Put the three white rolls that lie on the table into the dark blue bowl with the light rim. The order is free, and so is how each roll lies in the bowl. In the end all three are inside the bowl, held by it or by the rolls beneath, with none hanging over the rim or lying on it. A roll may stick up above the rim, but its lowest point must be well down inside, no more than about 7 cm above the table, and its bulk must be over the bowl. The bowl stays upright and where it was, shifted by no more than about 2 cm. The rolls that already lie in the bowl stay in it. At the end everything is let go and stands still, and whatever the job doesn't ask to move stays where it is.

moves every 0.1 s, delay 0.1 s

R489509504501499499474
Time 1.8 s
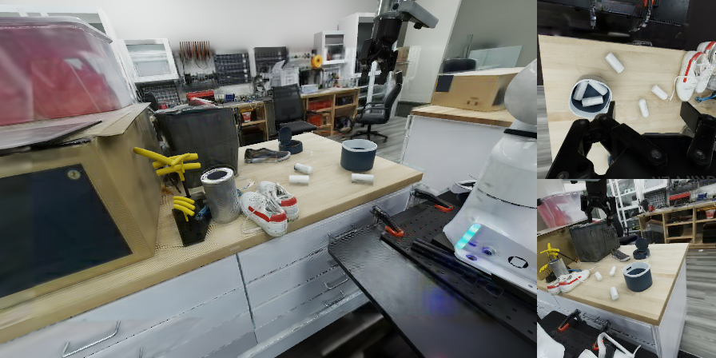C528 R585517427480597484414475456087e626435323

R478517509501498499474
R468526513502497498477
R461531515502496498487
R464530514502497498500
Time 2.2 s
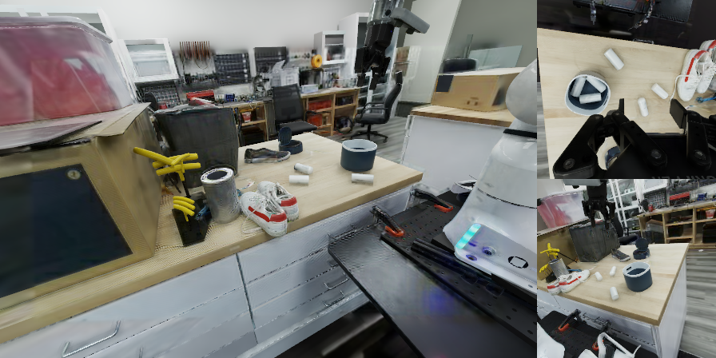C528 R580521429482597485415477453063e624434326

R464531514502497498500
R465530515503497498500
R466527514503497499500
R465528514503497498500
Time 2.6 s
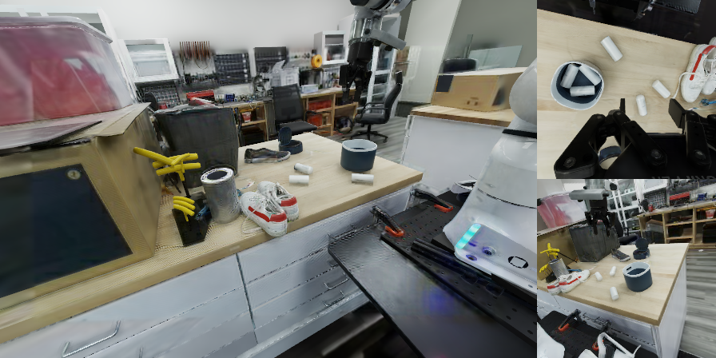C528 R570530433485598486417480448062e619434334

R465529515503496498500
R467528515503496498500
R467530516503496498500
R467532516504496497500
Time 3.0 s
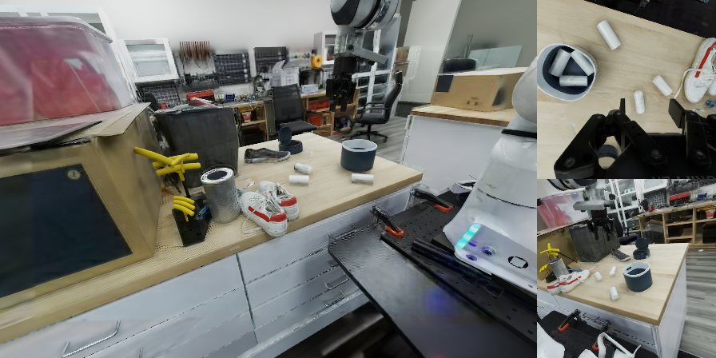C528 R561539436488599489419484443062e614434341

R469531516504496497500
R469533515504496497500
R470534516504495496500
R473533515504495496500
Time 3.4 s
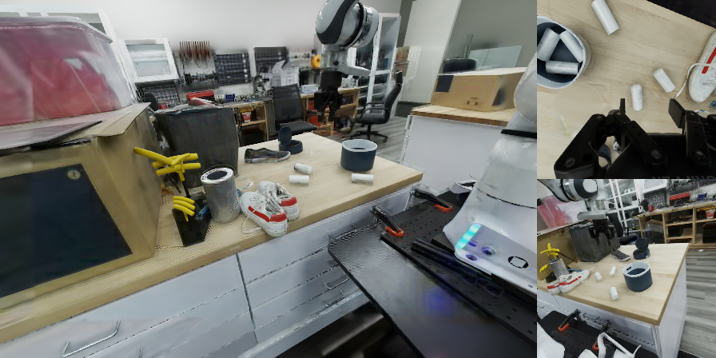C528 R551548440490599491422487438062e608436348

R474535515504495496500
R474537515504495496500
R477534514504496496500
R478536514504496496500
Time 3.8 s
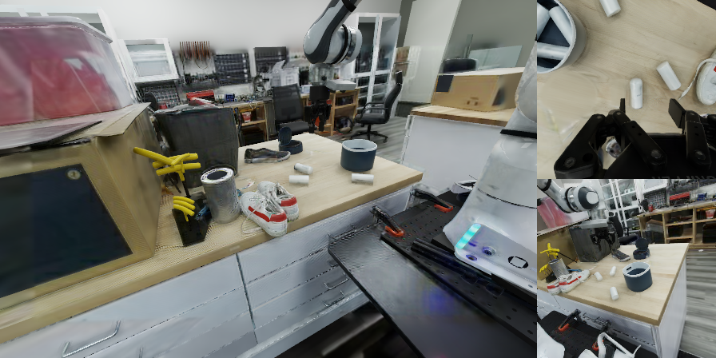C528 R543559443494600494426491433062e601439356

R478538514504496496500
R483530511503497497500
R484531510503498497500
R485532510503498497500
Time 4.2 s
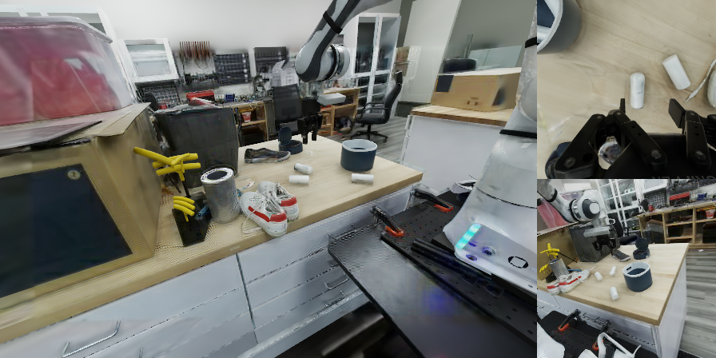C528 R538569446497600496429495430062e595443362

R487534509503498498500
R488534507503498498500
R492526505503498498500
R494522505
